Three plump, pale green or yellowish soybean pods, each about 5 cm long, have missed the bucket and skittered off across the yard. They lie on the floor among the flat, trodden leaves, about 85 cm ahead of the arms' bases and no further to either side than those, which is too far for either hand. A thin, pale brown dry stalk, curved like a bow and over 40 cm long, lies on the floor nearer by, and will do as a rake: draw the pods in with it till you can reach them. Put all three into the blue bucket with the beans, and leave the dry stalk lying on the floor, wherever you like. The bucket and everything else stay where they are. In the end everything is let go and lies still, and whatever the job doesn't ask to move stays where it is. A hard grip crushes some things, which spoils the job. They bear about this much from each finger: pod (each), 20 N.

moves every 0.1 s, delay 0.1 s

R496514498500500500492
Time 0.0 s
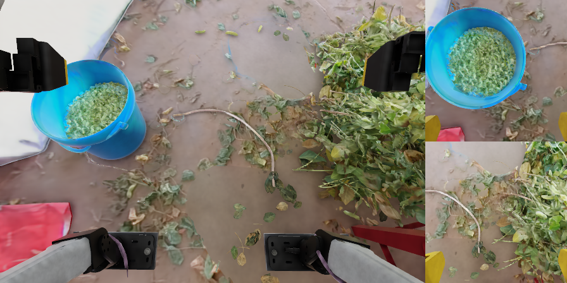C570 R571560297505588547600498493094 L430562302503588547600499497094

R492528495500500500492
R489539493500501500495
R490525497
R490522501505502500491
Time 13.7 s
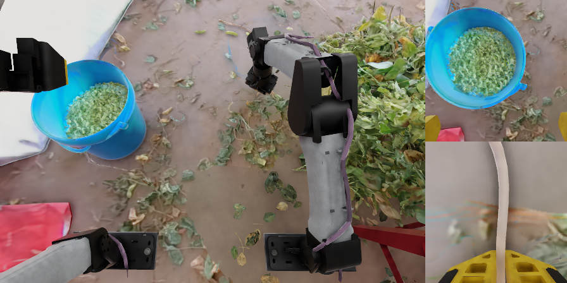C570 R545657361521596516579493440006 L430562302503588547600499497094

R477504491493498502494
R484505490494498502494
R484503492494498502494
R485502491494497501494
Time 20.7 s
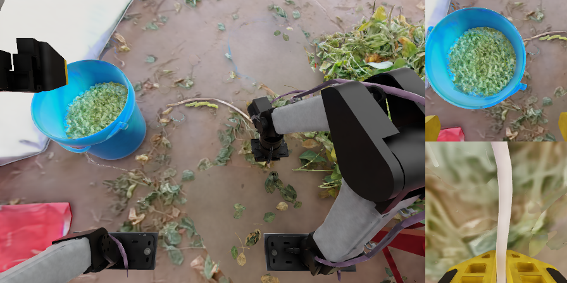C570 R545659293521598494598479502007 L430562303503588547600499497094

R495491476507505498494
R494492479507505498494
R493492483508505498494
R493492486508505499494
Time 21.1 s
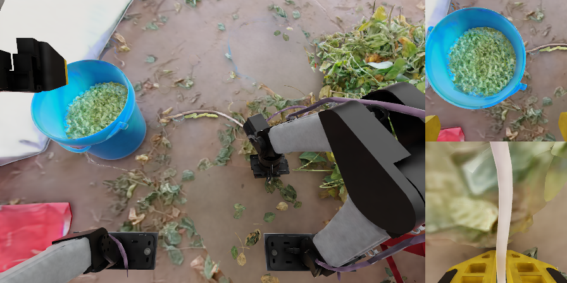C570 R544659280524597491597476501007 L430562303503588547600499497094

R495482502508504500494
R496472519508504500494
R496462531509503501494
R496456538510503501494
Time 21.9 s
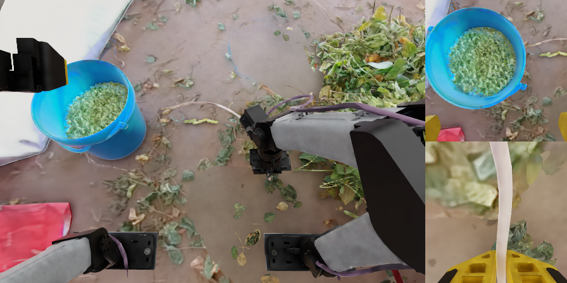C570 R542649282524596490597476499007 L430562303503588547600499497094

R499490514509501500494
R498490517510501501494
R499492516509501501494
R499494513507500500494
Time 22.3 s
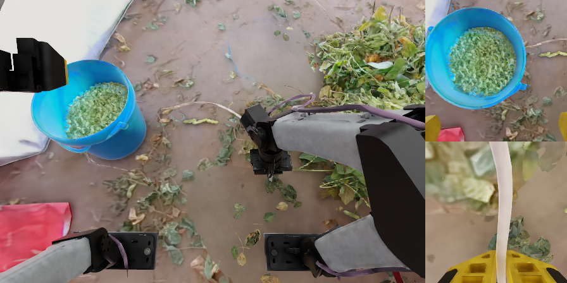C570 R543647282524597491597476498007 L430562303503588547600499497094

R500498510505500500494
R500499507503500500494
R499500505
R499500503
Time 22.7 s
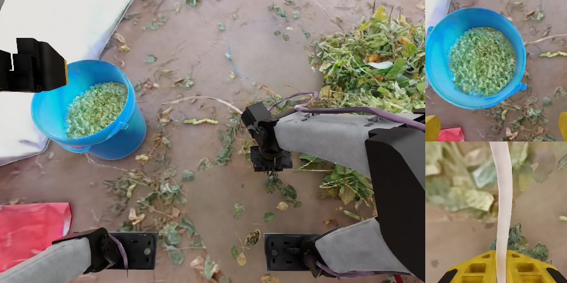C570 R543646284524597495597475497007 L430562303503588547600499497094

hold
hold
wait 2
R501508506
R502515511
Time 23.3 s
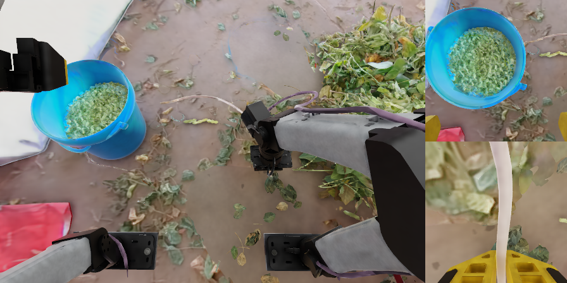C570 R542646285524597496597476497007 L430562303503588547600499497094

R502520514
R502522511499499500494
R502519508
R501517506
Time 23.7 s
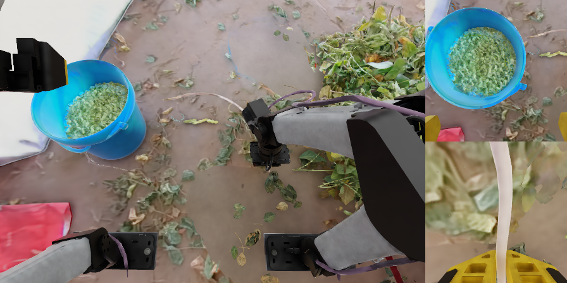C570 R543650289524597497597476495007 L430562303503588547600499497094

R501515504
R501515503
R502514502499499500494
R502514502
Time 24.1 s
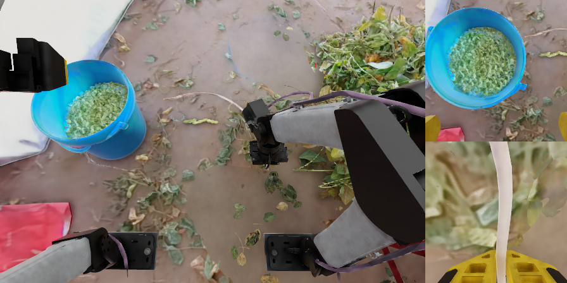C570 R543654291523597498597477495007 L430562303503588547600499497094

R502514501
R501512499499499499518
R501509497498499499518
R501507497498499499514
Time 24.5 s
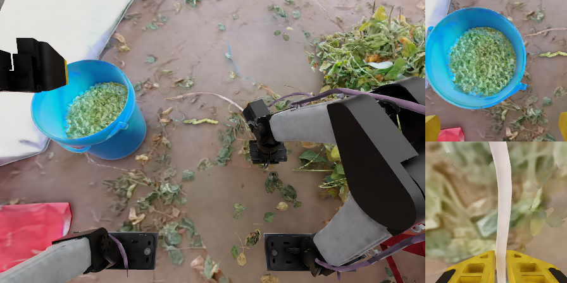C570 R543656292523597499597477495016 L430562303503588547600499497094

R501507495
R501507495
R501507495
R501506495
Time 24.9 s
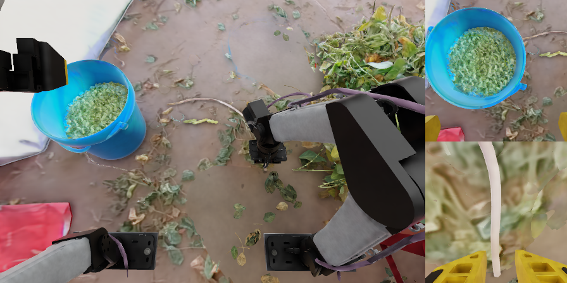C570 R543656292523597499597477495023 L430562303503588547600499497094

R501503497
hold
hold
hold
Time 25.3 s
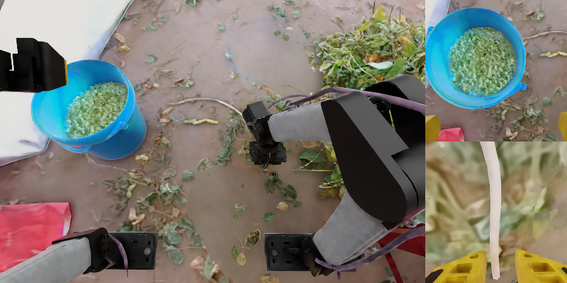C570 R544657292523597498597476496023 L430562303503588547600499497094

R500485499500500500514 L509506505499505501493
R500470499500500500514 L518511509498510503493
R500456499500500500508 L525517513497514504500
R500458501 L519516512497511504500
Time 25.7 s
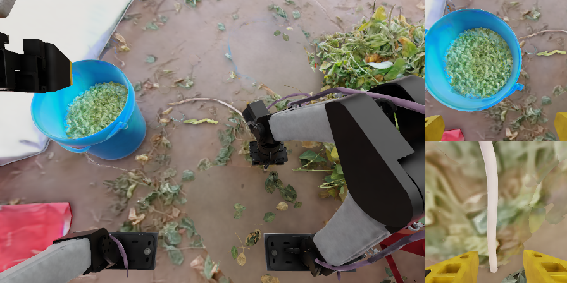C570 R544654291524597497597476496037 L433563303505588547600499492088

R502457499 L517517514497511504492
R505458494 L518517515498512505492
R506452493497500499500 L523519516497515505500
R505459494 L518516513498512504500
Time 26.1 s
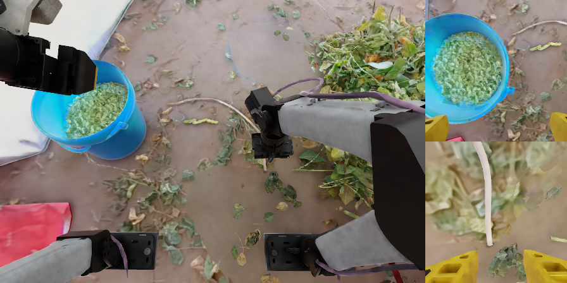C570 R543642293523597499597477496037 L441568307508590543598502479080

R508459495500500501500 L517516513498512504493
R510458493501499501500 L520517514498513505493
R511452495503499503500 L525520515497515505500
R507459498503499503500 L519518513497512505500
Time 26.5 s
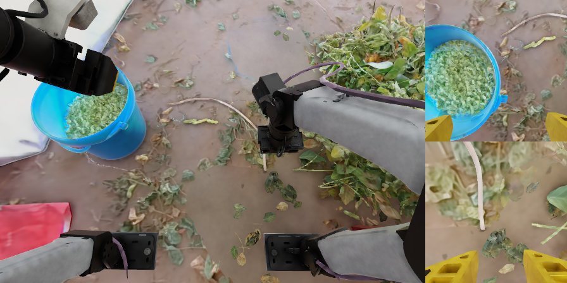C570 R545630294522597501597478496037 L448572311510591540594504466074

R509459499504498504500 L518519512497512505492
R510460497504498504500 L519518513498513505492
R512454498506497506500 L524521514497516505500
R507461499506497506500 L519519512497513504500
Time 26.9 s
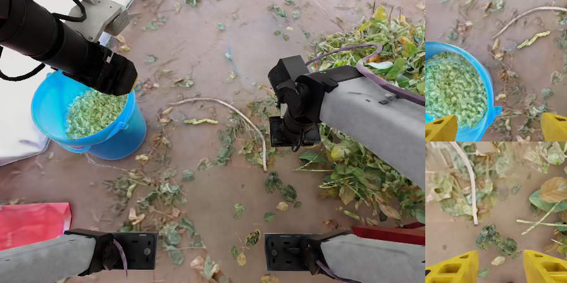C570 R549619295520598507598480495037 L455577314512593536589506454066

R506461500507497507500 L518519511498513504493
R507461499506496507500 L519519511498514505493
R509455501507497508500 L523522512498516505500
R506461501507497507500 L518520510497513505500
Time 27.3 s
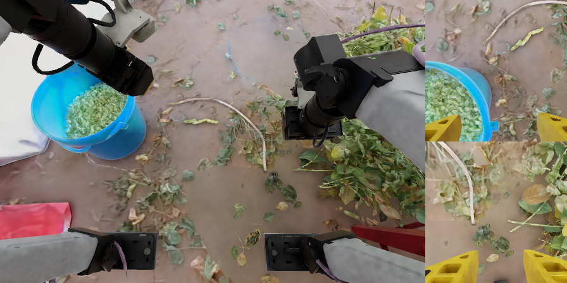C570 R553607296516598514599484495037 L462582318513594532581508442060

R505461500508496507500 L517520510498513504492
R505461499507495507500 L518519510498514504492
R508454501509496508500 L522522511498516505500
R505461502508496507500 L518519509498514504500
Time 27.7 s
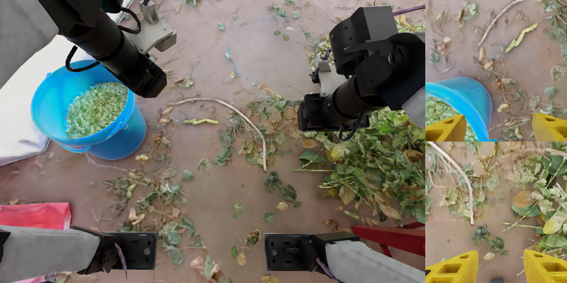C570 R557596297512597521599488496037 L468589320514595527573508432053

R504461500508495508500 L517519510499514504493
R503461499508495508500 L517517511499514504493
R506454501510495509500 L521521511499516504500
R502461501509496507500 L518518509499514504500
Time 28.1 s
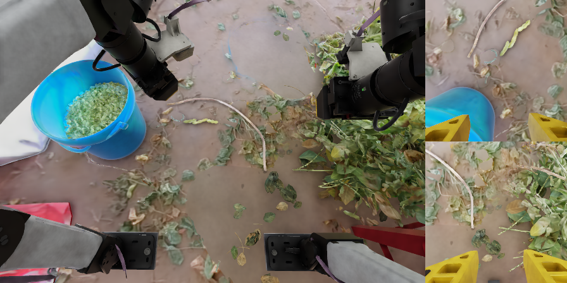C570 R562585299508596529600493496037 L474596322514597522563509423046

R497475498506495506500 L519522509498516504492
R493488495503496505500 L521526510498519505492
R492493496502497504500 L519525510498517504495
R492492498503497504500 L521531508497519505500
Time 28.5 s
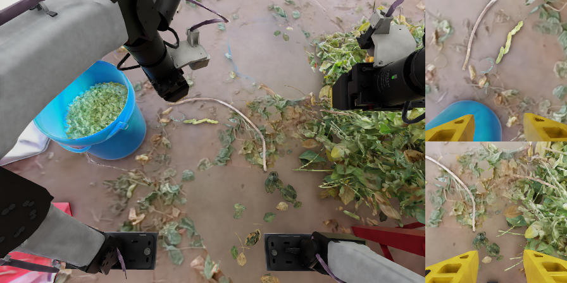C570 R564578299505594532600495498037 L480603324513598517550508414039

R493492499503498504500 L521531508497520505500
R494492499504498504500 L519526508498518504500
R494492499504499503500 L519531507497519505500
R496493500503499502500 L518534505497520505500
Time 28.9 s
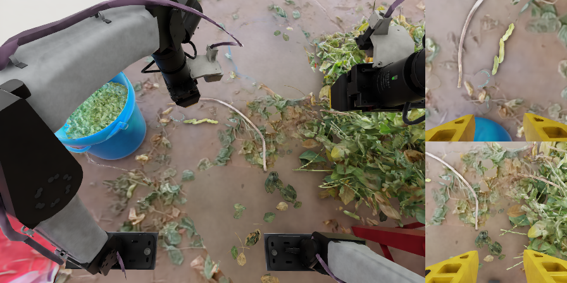C570 R562578298502594533600498499037 L486613326511599511534507406038

R498495501 L516530505498519505500
L517534504497520505500
L518535505497521505500
R501502500 L517531505497519505500
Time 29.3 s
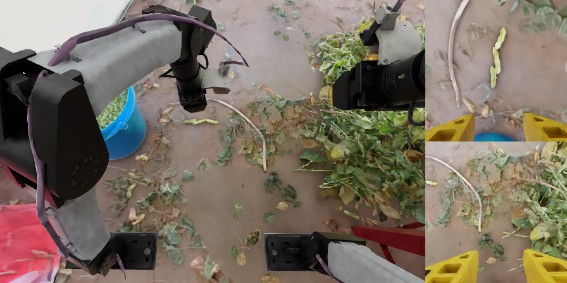C570 R562576298501593536600499500037 L492623327509599506516505401038

R501502500 L517535503496519505500
R501502500 L518537502496520506500
R501502500 L515534502496519505500
R501502500 L514538501496519505500
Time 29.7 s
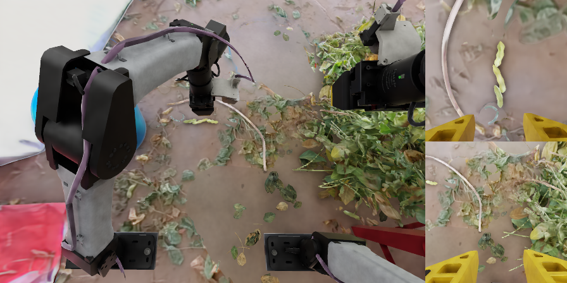C570 R562576298501593536600499500037 L498634329506600503498503400038

R500502500 L512539500495518505500
L510535500496516505500
L506534499497512504500
L502531496497508503500
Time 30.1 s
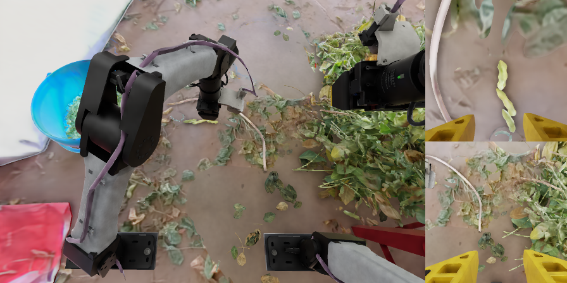C570 R562576298501594535600499500037 L502645330503600500482500402038

L500527497498504502500
L499526496498503502500
L498525494497502503500
L497525492496502503500
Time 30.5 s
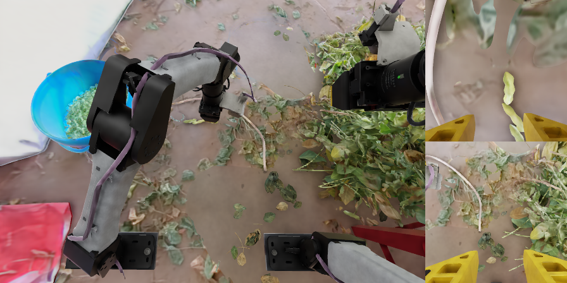C570 R562576298501594535600499500037 L504650331503600501479502402038

L497524490496502503500
L496522490496502503500
L496521489496502503500
L496521490495502503500
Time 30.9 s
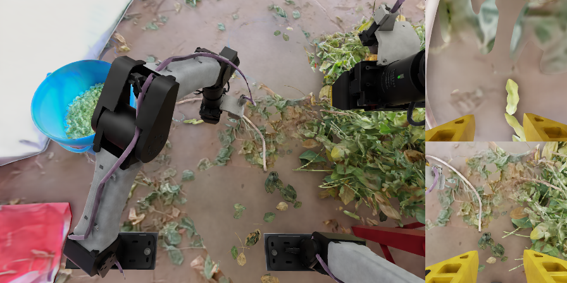C570 R562576298501594535600499500037 L504654332503600502479502402038

L496520489495501503500
L496517488495501503500
L496513489495501503500
L496511489496501503500
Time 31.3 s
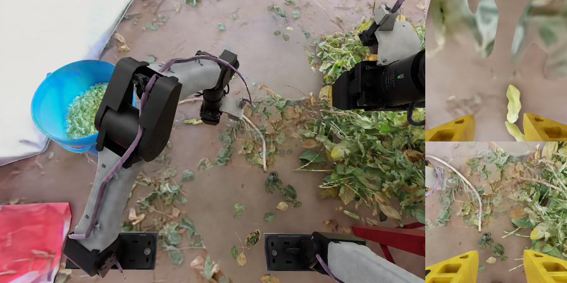C570 R562576298501594535600499500037 L504656332503600502479502402038

L496511489495501503500
L496511489495501503500
L496511489495501503500
L496507491496501502500
L497503494
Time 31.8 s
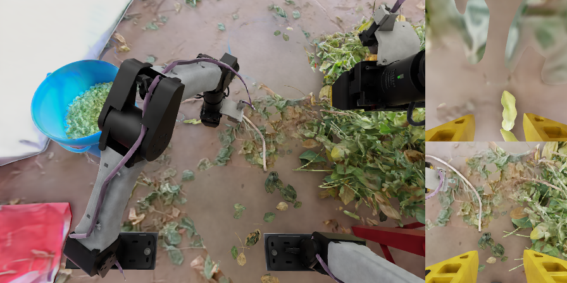C570 R562576298501594535600499500037 L503659330501600499478500402038

L498500497
L499499498
hold
hold
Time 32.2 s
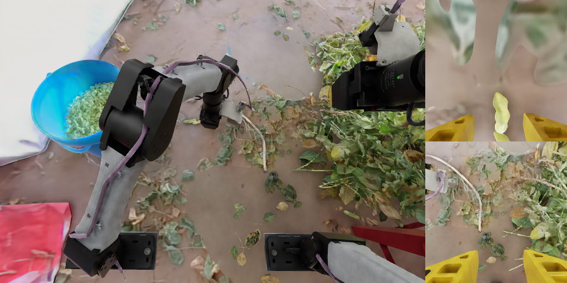C570 R562576298501594535600499500037 L503659329500600498478498403038

hold
L501498501
L501498501
L501498501
L501498501
L501498501
L501498501
L501498501
L501498501
L501498501
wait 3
L500499501501500500471
L500498501501500500471
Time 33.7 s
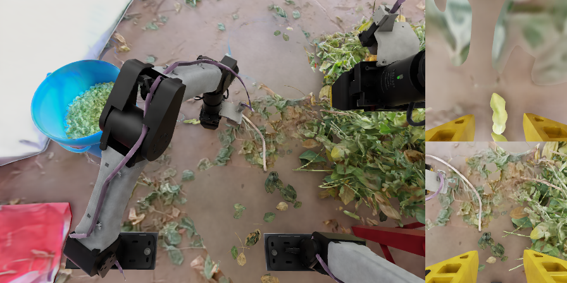C570 R562576298501594535600499500037 L503660329500600497477497403031

L500499501501500500485
L500498502
L500499502
L500499502
L500499502
L500499502
L500499502
L500499502
L500499502
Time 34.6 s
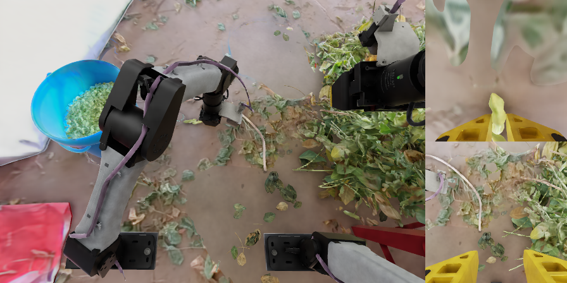C570 R562576298501594535600499500037 L503660328500600497477497403011

L500499502
L500499502
L500499502
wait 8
L500478500501498499500
L499458498502496499500
L493440496502494498500
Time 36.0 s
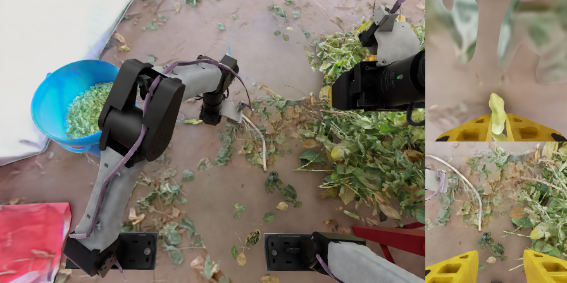C570 R562576298501594535600499500037 L503658330500600500477500403011

L488432494502493498500
L479437489501492499500
L471446485499491500500
L461455483497491501500
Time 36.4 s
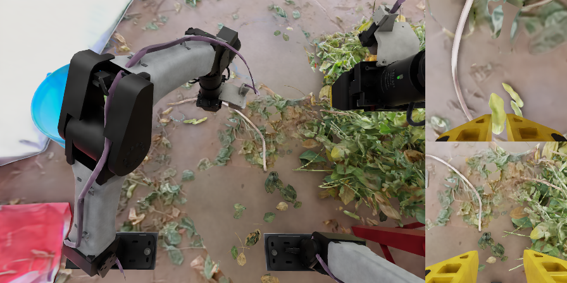C570 R562576298501594535600499500037 L502634331506599509481510402011

L457457484497491501500
L455458484498491500500
L454458483498492500500
L455459483499493500500
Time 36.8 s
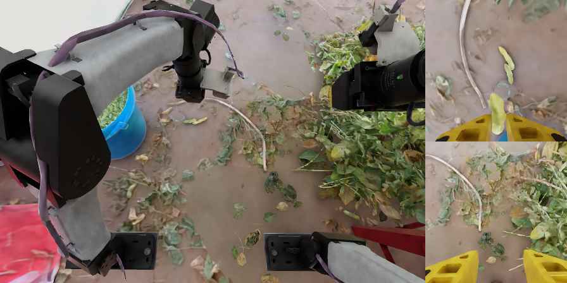C570 R562576298501594535600499500037 L490618329506599512490513401011

L456459483499494499500
L470476485497497500500
L484492487495499501500
L496506489494501501500
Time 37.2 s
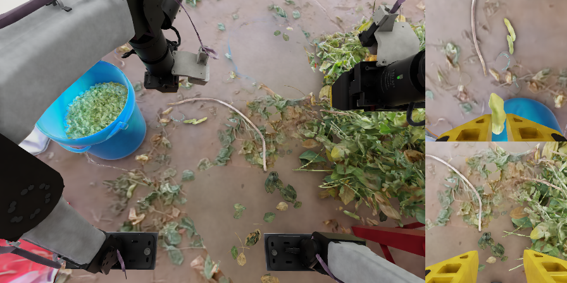C570 R562576298501594535600499500037 L477604327507598518498518402011

L500510492494501501500
L500510493494501501500
L500509493494500500500
L501509495495500500500
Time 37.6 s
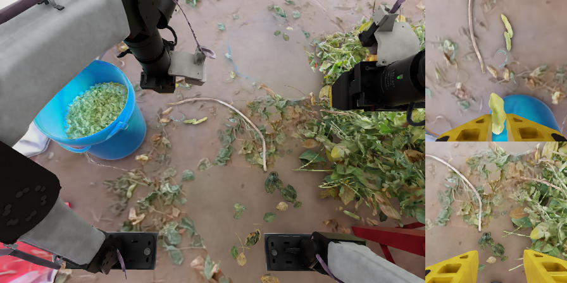C570 R562576298501594535600499500037 L476604326506598516498517401011

L501508497496500500500
L502507498497500500500
L502505499
L502502500
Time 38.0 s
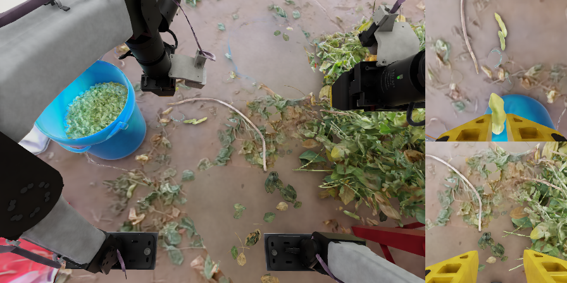C570 R562576298501594535600499500037 L476605325505599513498513401011

hold
hold
hold
L481487497500496500500
L460474493499491500500
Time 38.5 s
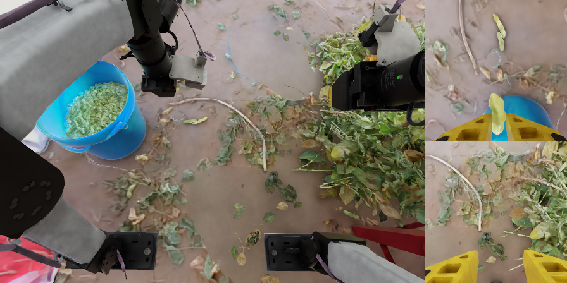C570 R562576298501594535600499500037 L476606325506599512498512401011

L449472490499489500500
L444469490501489500500
L451470489503491500500
L468478489502495500500
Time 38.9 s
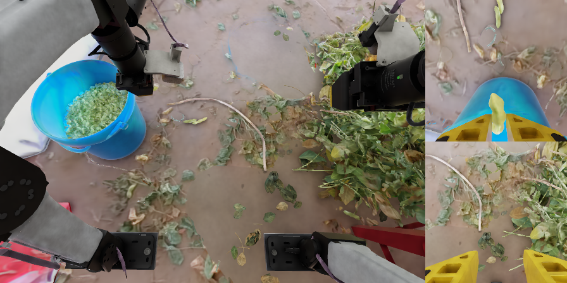C570 R562576298501594535600499500037 L461602323504599509510509401011

L467488488501495501500
L463495487499495501500
L455497486499493501500
L463494490501494501500
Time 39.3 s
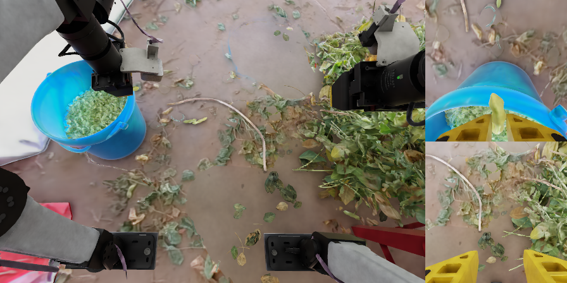C570 R562576298501594535600499500037 L451600321503600508517507402011

L469501490502494501500
L471510491502493501500
L469517492502492501500
L473512498503493501500
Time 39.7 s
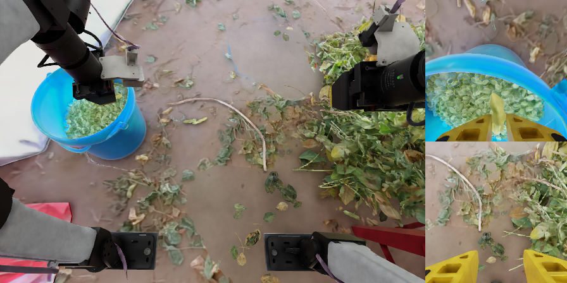C570 R562576298501594535600499500037 L440604317502600504525504403011

L481511502505494501500
L489511504506496502500
L491514502505496502500
L491511503505496502500
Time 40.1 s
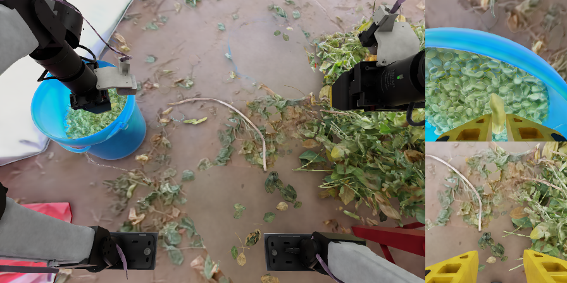C570 R562576298501594535600499500037 L435611316502600503530502405011

L490506505505495502500
L490504505505495502500
L491504504504495502500
L491505502503495502500
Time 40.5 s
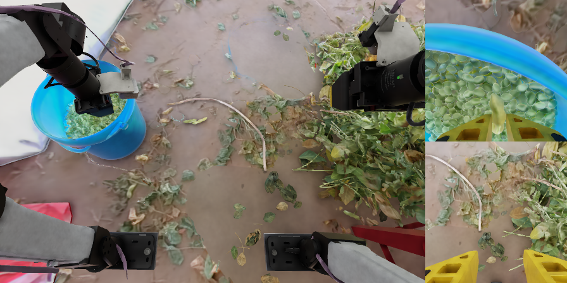C570 R562576298501594535600499500037 L435615317502600505532504405011

L491506501503495502500
L491507501502495502500
L491505501502496502500
L492502502502497502511
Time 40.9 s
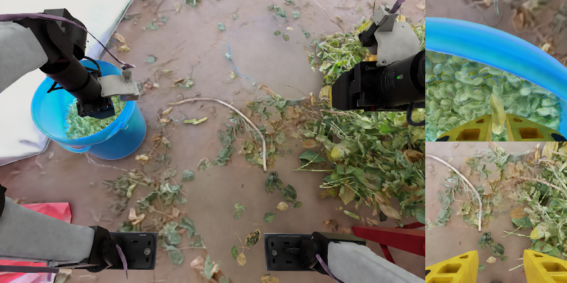C570 R562576298501594535600499500037 L434617317502600505534504406011

L492501501502497502511
L493501500501497502507
L493501499501497502500
L493500499501497502500
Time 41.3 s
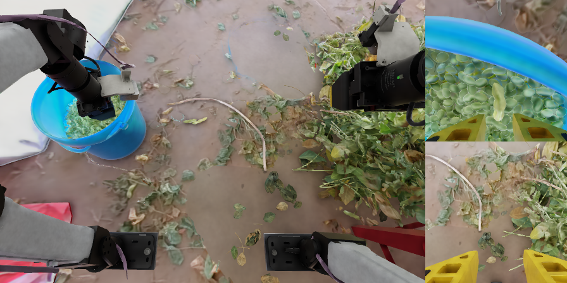C570 R562576298501594535600499500037 L434618317501600506535505406021

L494500499
L496498500
L498497501
L499497500
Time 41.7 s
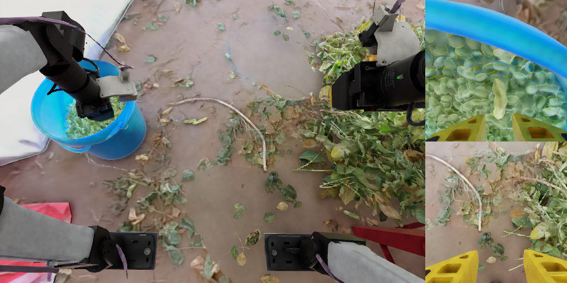C570 R562576298501594535600499500037 L432618317500600506537506407021

L500497500
L500497500
L500497500
L500497500
L500498500
hold
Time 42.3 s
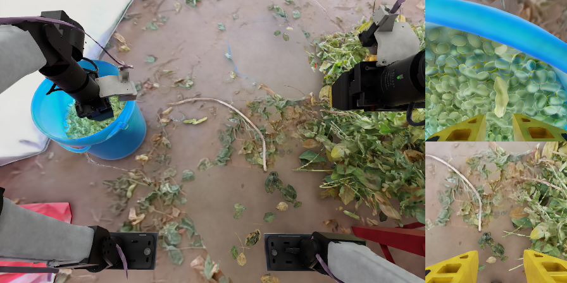C570 R562576298501594535600499500037 L432618317499600507537507407021

hold
hold
hold
L504477501501502499517
L508454502502504498517
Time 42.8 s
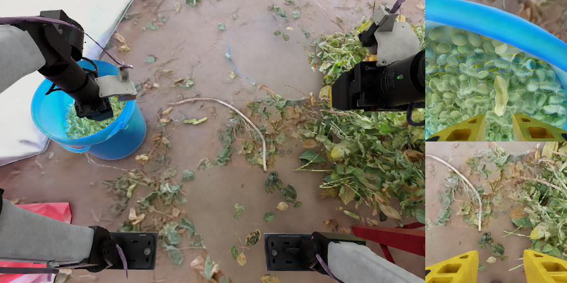C570 R562576298501594535600499500037 L432618317499600507537507407025

L524439506503505498509
L540436508504507497500
L552460503500507496500
L553483499497505496500
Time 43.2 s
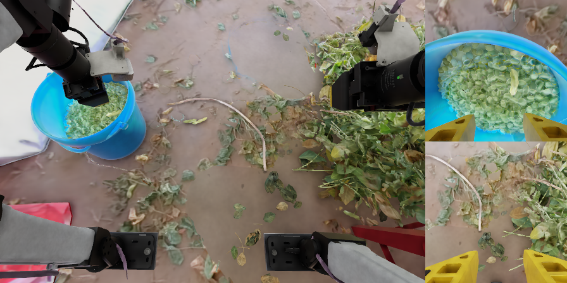C570 R562576298501594535600499500037 L438600322500599515533514407038

L549498499496502496500
L534502501496500497500
L535505507497500497500
L538509510498500497500
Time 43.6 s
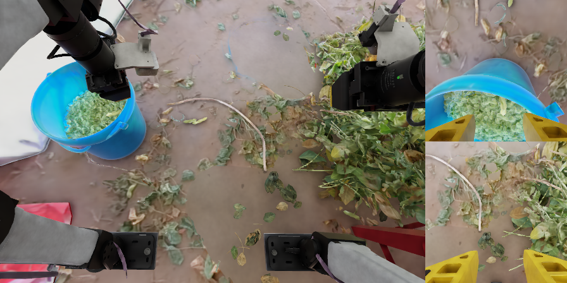C570 R562576298501594535600499500037 L452596321503599514528513405038

L546511512499501497500
L538510510499501497500
L536514511
L536518514
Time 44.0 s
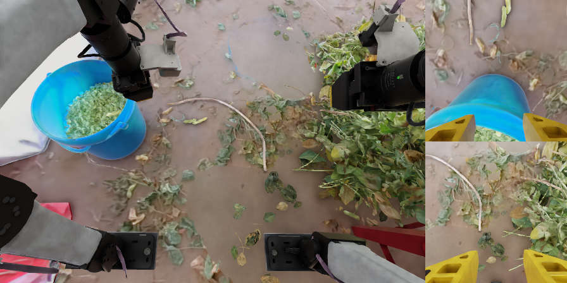C570 R562576298501594535600499500037 L463599322504599512526511404038

L541524516
L535520514
L531525513499498499500
L528528514499495500500
